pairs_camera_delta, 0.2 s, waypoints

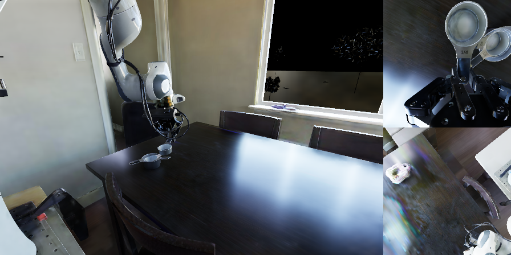R -98 54 871, 10 90 43, -97 -1 26, 23. Camera 478, -1 -94 -33

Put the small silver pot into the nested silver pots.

position x=-13 y=+1 z=+35 rotation rx=+0.7 ry=+0.9 rz=+0.1 grip=-23
